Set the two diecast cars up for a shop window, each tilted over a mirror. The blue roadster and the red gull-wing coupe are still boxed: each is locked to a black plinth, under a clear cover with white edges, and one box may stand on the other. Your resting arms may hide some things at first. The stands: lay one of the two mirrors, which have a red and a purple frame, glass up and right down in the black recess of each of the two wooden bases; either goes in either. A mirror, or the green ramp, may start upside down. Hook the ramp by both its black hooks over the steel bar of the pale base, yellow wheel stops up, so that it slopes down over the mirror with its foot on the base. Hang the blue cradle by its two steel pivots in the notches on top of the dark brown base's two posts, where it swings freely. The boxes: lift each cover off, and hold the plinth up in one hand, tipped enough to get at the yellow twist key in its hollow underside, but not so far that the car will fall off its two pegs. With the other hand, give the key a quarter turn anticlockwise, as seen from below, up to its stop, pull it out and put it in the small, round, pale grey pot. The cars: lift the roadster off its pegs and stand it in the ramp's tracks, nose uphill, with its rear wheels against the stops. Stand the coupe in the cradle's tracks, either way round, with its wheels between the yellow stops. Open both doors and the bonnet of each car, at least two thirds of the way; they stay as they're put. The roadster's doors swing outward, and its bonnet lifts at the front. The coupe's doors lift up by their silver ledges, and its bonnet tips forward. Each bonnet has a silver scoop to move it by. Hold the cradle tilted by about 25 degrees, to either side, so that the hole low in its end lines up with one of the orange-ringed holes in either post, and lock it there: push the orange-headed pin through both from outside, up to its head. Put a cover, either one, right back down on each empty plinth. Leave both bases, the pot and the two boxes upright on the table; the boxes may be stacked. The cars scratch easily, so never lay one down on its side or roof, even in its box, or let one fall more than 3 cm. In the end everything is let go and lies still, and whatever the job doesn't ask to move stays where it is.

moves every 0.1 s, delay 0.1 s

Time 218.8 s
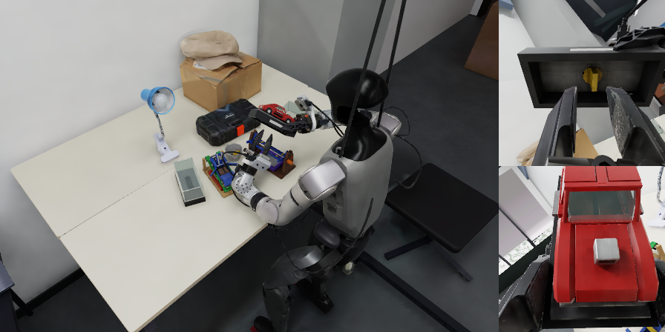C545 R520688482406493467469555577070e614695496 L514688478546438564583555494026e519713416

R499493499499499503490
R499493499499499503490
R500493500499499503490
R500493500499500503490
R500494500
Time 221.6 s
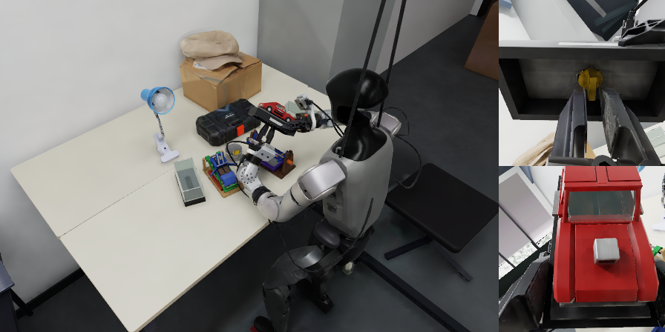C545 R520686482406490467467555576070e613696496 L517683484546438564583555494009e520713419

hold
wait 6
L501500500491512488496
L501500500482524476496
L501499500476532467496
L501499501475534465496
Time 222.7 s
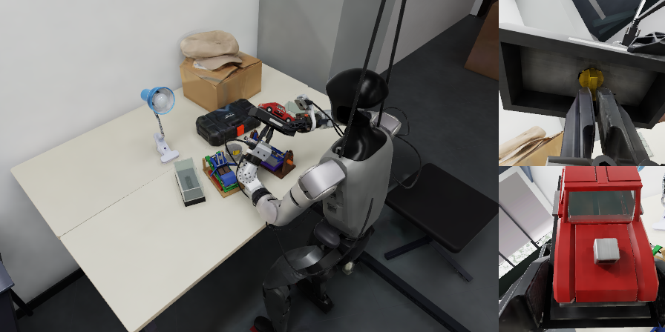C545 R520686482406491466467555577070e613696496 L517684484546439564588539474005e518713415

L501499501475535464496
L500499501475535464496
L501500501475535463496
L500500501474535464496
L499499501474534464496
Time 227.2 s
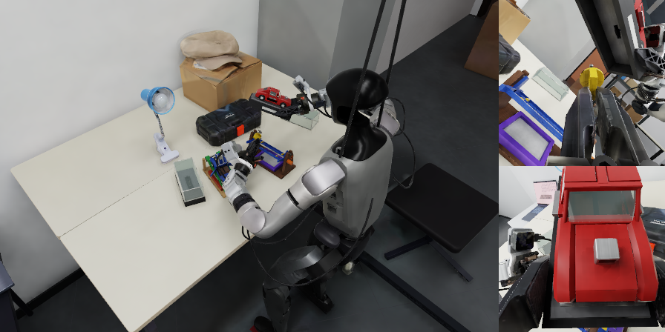C545 R520684501405532503513531594070e608684504 L506700482541477589559432456005e507701398

R507526526506512491490 L494505507491494507496
R509533526505512491490 L493505507491493508496
R511538527505513490490 L492506507490493508496
R512538526505512491490e503517492 L493506507490493508496
R512538525505511492490e503519491 L493506508490493508496
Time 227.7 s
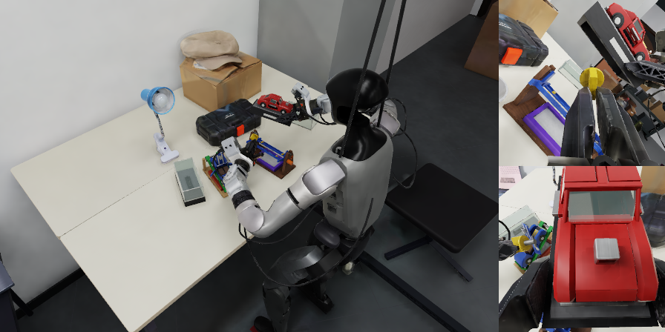C545 R524697509412543519530521593070e610686503 L503703485533496594571435473005e505699396

R513540525506511491490 L493506507490493508496
R510525521506509494490 L495504505493495506496
R509528517504507494490 L495505504492495506496
R511533517503508494490 L494506506491495507496
R513541518504509492490 L493506507490494508496
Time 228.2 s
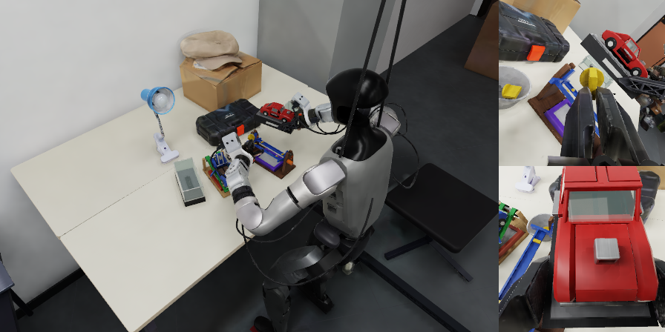C545 R528710515419550531542512590070e611692500 L500706488524512596579440488005e504697397

R510529514503507494490 L495505504493495505496
R510528513504506495490 L495505504493495505496
R512533514503506495490 L494505505492494506496
R514541515504507493490 L493507506490493507496
R510528512503506495490 L495505504493496504496
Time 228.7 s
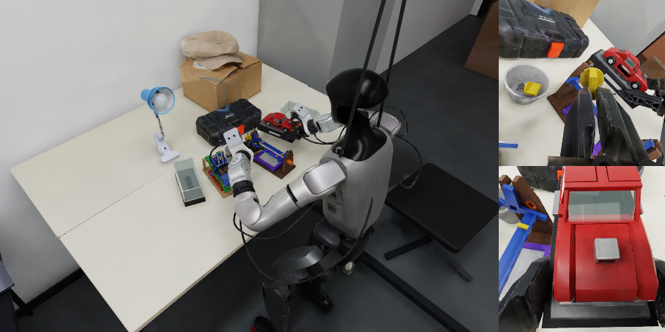C545 R531725520427556539550506587070e612696497 L498709490514527595586448502005e502695399

R507527508503504497490 L494506506491494506496
R506530506502503498490 L492508508488492508496
R506525505502502498490 L494506506490494506496
R505518504502501498490 L494508505489493507496
R504514503 L492510507487491509496e499501519
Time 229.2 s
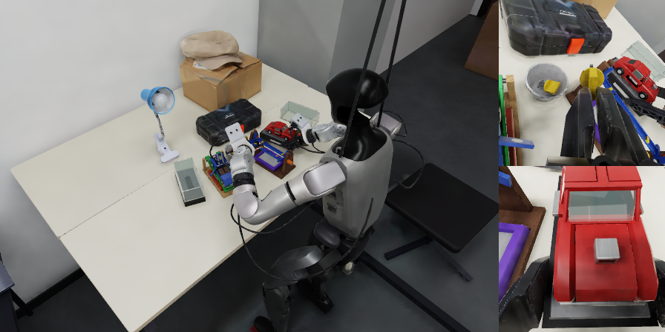C545 R533736522430557543553503585070e611700494 L495712493501541591590459517005e500694404

R504511502 L491511509485490511496
R504508502 L489513508484489511496
R504504501 L485513506484489512496
R504504501 L489512505486491509496
R503503501 L491510504488492508496
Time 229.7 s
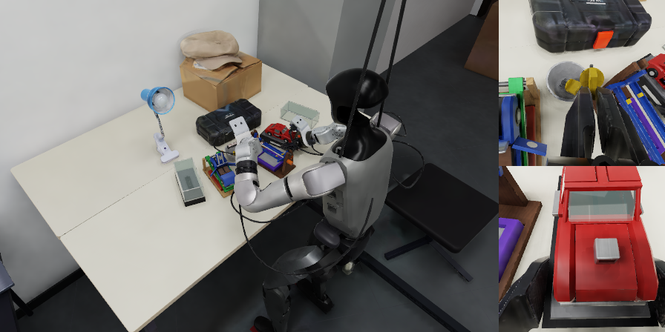C545 R533738522430557543553502585070e611701493 L491716497481558580591480536005e500693414

R504503501 L494507502492495504496
R503503501 L494505502493496504496
R502502501 L494505503493495505496
L494505505493495506496
L494505504492494506496
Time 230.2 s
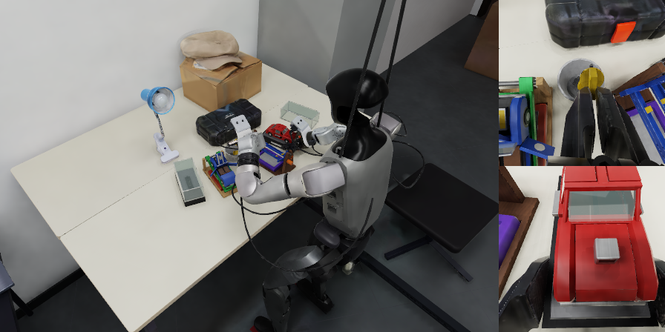C545 R534739523430557543554501584070e611701493 L489719498470565570589493544005e500692420

L494503503494496505496
L496501501497498503496
L497499500
L499498501
L498498501
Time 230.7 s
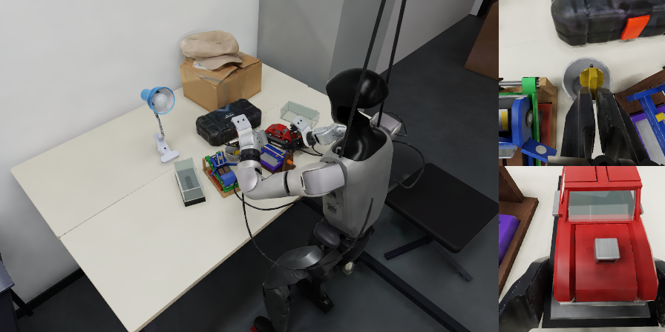C545 R534739523431557543554501584070e611701493 L488721499465567565588499548005e501692424

L499498501
L499498501
L499498501
L499499501
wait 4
R500500500500500500514 L500507501
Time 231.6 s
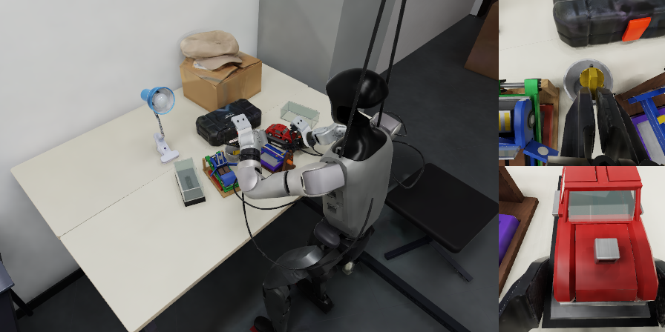C545 R534739523431557543554501584070e611701493 L487721499464567565587500548005e501692424

R500500500500500500514 L499512501
R500500499500500500511 L499515501
R501502498 L498511500
R501502498 L499509500
R501502498 L499509500
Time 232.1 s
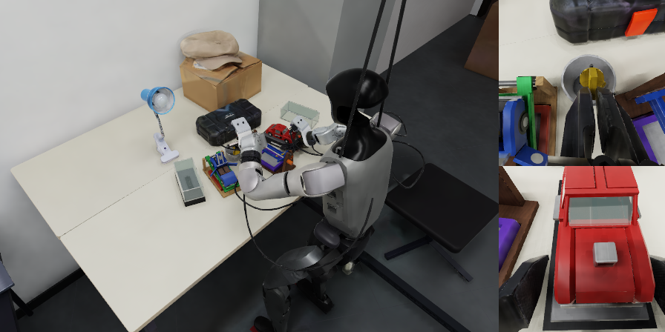C545 R534738523430557544554501584082e612701493 L487724499464567565588500548005e502693424

L500510500
L499510500
L499510500
L499510500
L500507499
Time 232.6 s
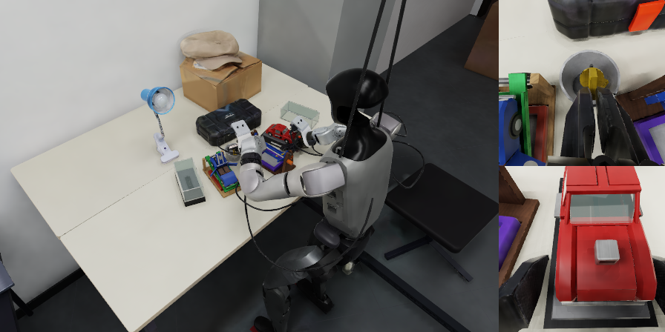C545 R534738523430557544554501584082e612701493 L487728500464567565588500548005e502694424

L500504499
L500502499
L500502499
L500502499
L500502499
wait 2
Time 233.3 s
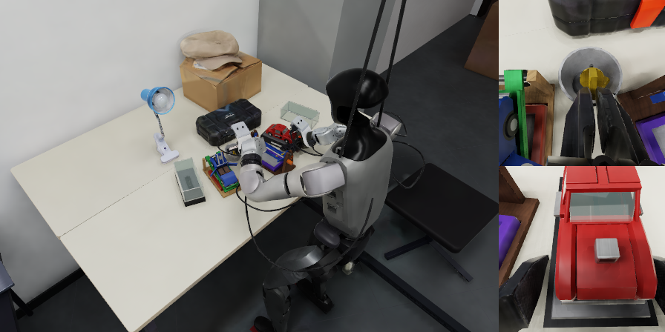C545 R534739523430557544554501584082e612701493 L487729499464567565587500548005e503695424

hold
hold
L500500500500500500517
L500500500500500500517
L500500500500500500512
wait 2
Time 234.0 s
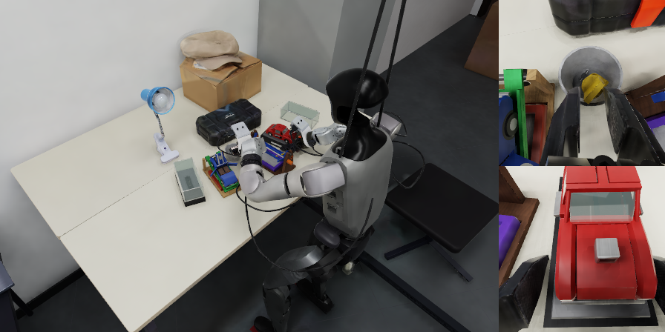C545 R534739523430557544554501584082e611701493 L487729499464567565587500549021e503695424

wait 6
R491488506496501494500 L500491500
R482477512492501489500 L500481499
R480475513491500488495 L502474500
R487482512492500489495 L502471501
R495492506494500493500 L502481500
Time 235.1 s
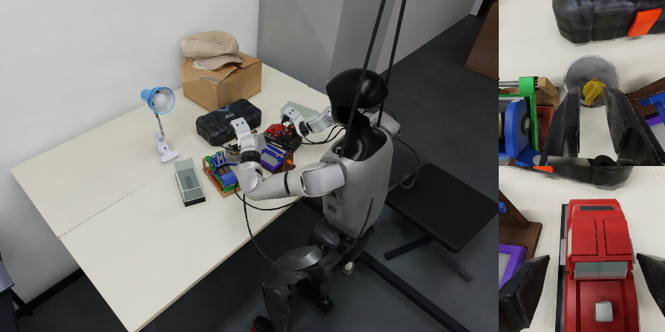C545 R528732526437567540554501584079e603697499 L486723499463567565587501549021e502693424

R497495504497501497500 L502491500
R498495502 L502497500
R496492503 L501497501
R495491504 L501497501
R495492503 L501498501
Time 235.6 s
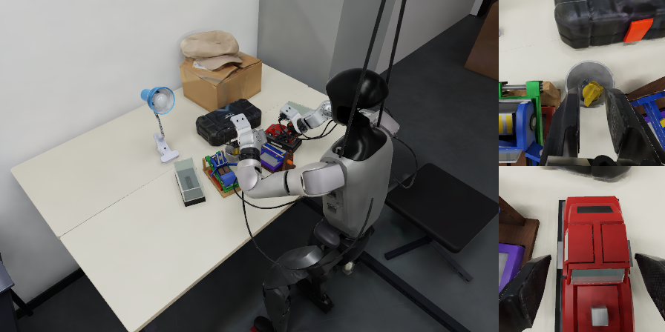C545 R529732526441572537554501584077e600696501 L487720499464567565587500549021e501691424

R496494503 L501498501
R498496502 L500498501
R498498501
hold
hold
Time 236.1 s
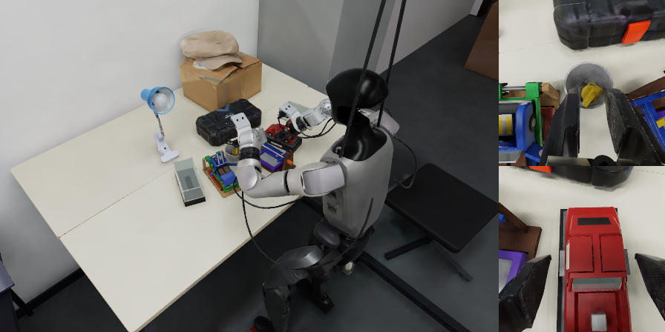C545 R527730527440571537554502584077e599695501 L487720499464567565588500548021e501691424

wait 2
R500500500501500500460
R500500500500500500460
R500500500500500500460
R500500500500499500460
R500500500500500500460
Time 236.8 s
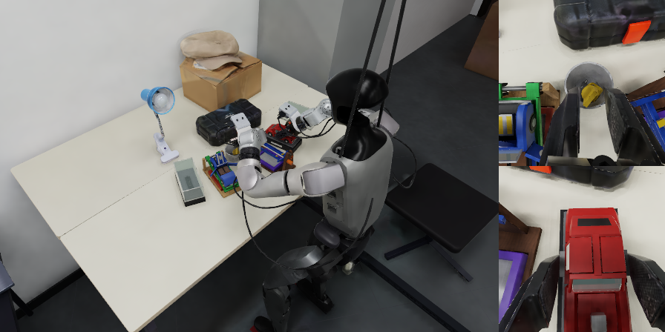C545 R527730527440571537555502584058e599695501 L487720499464567565587500548021e501691424

R501500500500500500460
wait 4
R500496500 L493490492
R500493500 L486479485
R499491500 L483473482
R498485501 L492482490
